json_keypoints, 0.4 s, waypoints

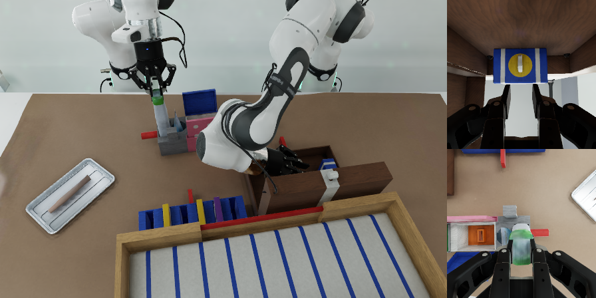R 378 -202 220, 37 6 -93, 15 -99 0, 24. L 558 235 92, -9 88 -47, -99 -10 1, 30. Camera 1060 -13 860, -60 1 -80, 1 100 0
{"right": {"points": [333.7, -209.5, 331.3, 374.6, -180.4, 220.1, 381.2, -224.3, 219.9]}, "left": {"points": [569.6, 130.4, 148.6, 533.6, 233.0, 92.0, 583.3, 238.0, 91.4]}}

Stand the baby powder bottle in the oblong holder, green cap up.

{"right": {"points": [334.7, -211.1, 285.1, 376.2, -192.7, 173.6, 379.2, -212.5, 173.3]}, "left": {"points": [569.7, 130.8, 149.3, 533.7, 232.8, 91.7, 583.2, 238.1, 91.6]}}
